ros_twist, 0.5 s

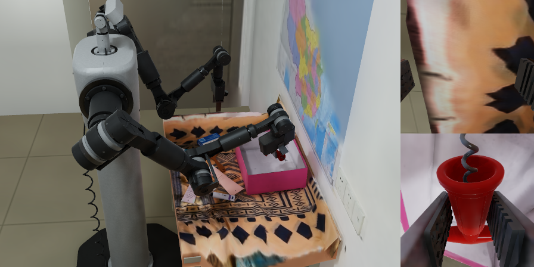R 644 -65 158, 21 32 -92, -90 -30 -31, 26. L 477 436 101, -1 0 -100, 2 -100 0, 80. Camera 125 -1554 1310, 11 82 -56, 99 -13 0

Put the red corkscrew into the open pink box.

right_twist: {linear: {x: 0.074, y: 0.073, z: -0.175}, angular: {x: 0.06, y: -0.11, z: -0.13}}
right_gripper: {position: 0.000}
left_twist: {linear: {x: 0.000, y: 0.000, z: 0.000}, angular: {x: 0.00, y: 0.00, z: 0.00}}
left_gripper: {position: 0.080}
